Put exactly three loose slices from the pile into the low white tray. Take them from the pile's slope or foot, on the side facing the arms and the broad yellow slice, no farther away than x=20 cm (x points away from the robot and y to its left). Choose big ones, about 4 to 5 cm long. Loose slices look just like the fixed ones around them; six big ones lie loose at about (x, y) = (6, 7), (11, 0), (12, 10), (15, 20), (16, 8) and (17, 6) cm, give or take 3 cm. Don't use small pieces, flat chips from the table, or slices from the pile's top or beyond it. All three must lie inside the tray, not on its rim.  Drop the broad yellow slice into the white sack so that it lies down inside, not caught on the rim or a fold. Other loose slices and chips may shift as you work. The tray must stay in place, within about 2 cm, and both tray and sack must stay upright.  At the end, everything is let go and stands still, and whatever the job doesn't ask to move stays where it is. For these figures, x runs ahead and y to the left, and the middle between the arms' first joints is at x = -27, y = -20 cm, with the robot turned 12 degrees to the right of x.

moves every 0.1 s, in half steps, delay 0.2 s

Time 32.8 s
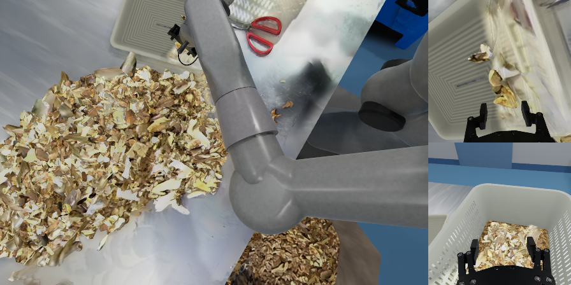C585 R553616426408529526527499596071e654640354 L479685335473593525574537443052e523609246

L504474491
L503470489
L506470490
L504470491
L504470491
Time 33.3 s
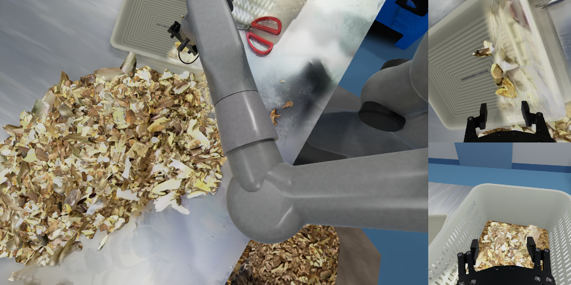C585 R553616426408529526527499596071e654640354 L480679334473593525574537443052e522607243

L504470491
L505474493
L502486495
L499494498
hold
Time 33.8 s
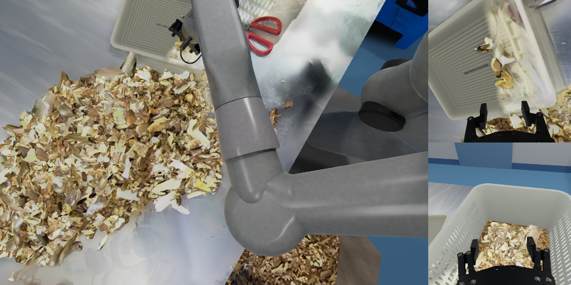C585 R553616426408529526527499596071e654640354 L481673332473593525574537443052e521604240

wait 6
L501502490e500498491
L510506465496504500500e498488471
L523516429489510501500e499476444
L540522394484512500500e501464422
L561528365479512495500e508454407
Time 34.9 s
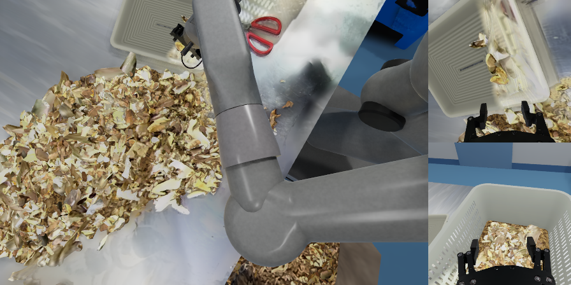C585 R553616426408529526527499596071e654640354 L483674326473593524573536441052e521602234

L585532347478512489500e519448396
L607530337478510485500e530444395
L622524340480508479500e540442401
L628514355483504477500e544446413
L622504381486500478500e545452428
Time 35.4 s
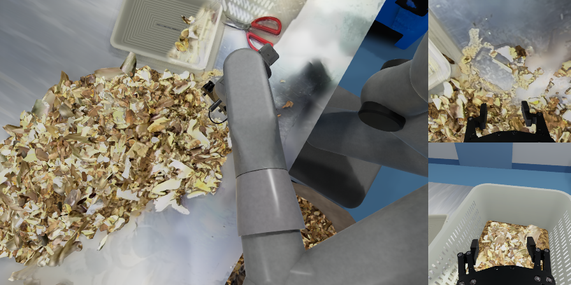C585 R553616426408529526527499596071e654640354 L505681290485598509569517429052e525590211

L601498413490498482500e538464448
L562496450496500489500e524478469
L523498480e511490487
hold
hold
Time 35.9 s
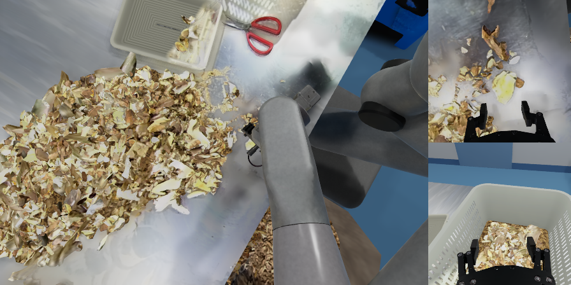C585 R553616426408529526527499596071e654640354 L529681267500600500570500428052e534581196

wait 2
L499512498500496500491
L497524495500492500491
L498530492499490498494
L500530491499490498500
L498530492498490501500
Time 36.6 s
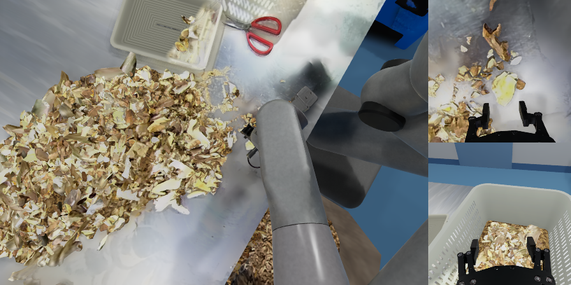C585 R553616426408529526527499596071e654640354 L528684266500600501572501431044e534581196

L501528493498494501500
L503524496
L504518498
L504512498
L504508498
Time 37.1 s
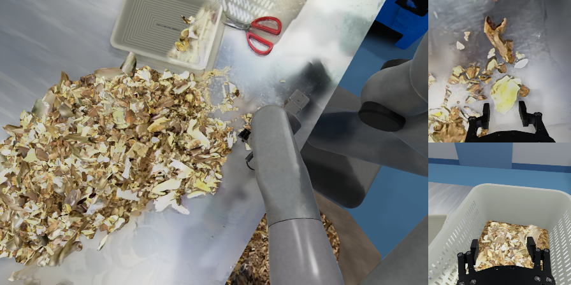C585 R553616426408529526527499596071e654640354 L527690265499600500576501435044e533583198

L502506499
L502504499499500498460
L502504499499500498460
L502502499500500500467
L502502499500500500467
